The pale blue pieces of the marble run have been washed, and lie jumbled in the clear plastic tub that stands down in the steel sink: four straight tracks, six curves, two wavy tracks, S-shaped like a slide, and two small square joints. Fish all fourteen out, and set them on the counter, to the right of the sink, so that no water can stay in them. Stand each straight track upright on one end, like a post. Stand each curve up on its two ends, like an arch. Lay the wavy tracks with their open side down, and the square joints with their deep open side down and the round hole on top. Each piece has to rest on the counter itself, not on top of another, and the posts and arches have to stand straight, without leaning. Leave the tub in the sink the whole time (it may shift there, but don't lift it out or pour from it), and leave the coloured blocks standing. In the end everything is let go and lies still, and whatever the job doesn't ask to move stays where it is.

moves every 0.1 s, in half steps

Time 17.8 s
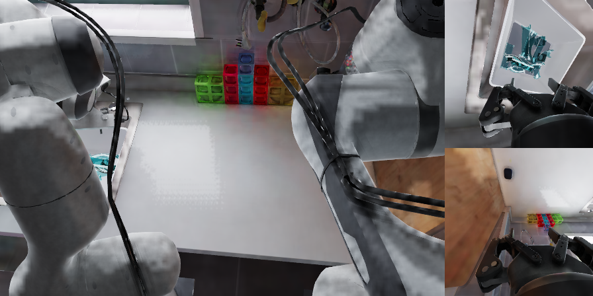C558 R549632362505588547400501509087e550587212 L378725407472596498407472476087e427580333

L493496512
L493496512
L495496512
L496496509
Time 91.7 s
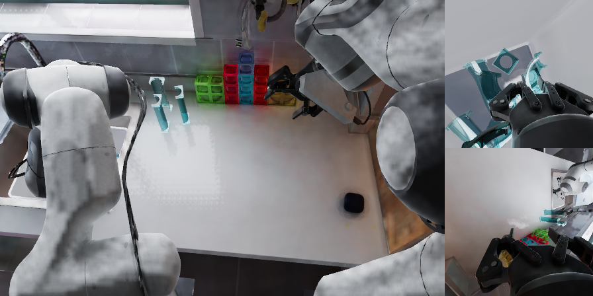C558 R522682393443582505421444525087e556563290 L341772389463593498418468548037e420623359

L502496499
L502496499
L504496499
L504496499
L504496499
L504496499
L504496499
L504496499
L504496499
L503498497
hold
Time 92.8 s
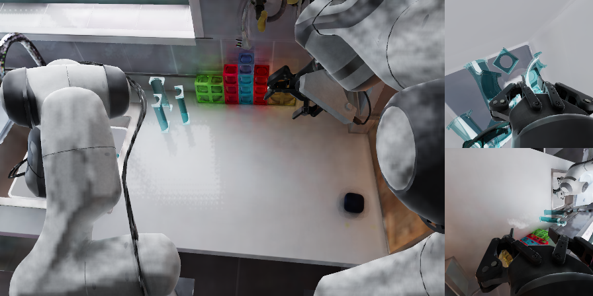C558 R522682393443582505421444525087e556563290 L341772389463593499418468549037e420623359

hold
hold
hold
hold
hold
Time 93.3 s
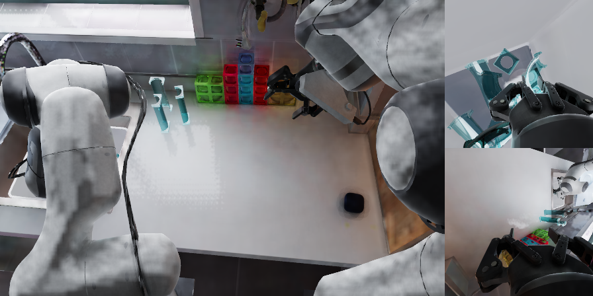C558 R522682393443582505421444525087e555563290 L341771389463593498418469549037e420622359

R478508496503492497460 L510482497
R456518492505484496460 L519466493
R441524490507482494460 L536442488501498498490
R433530490508482492470 L549424482503496495490
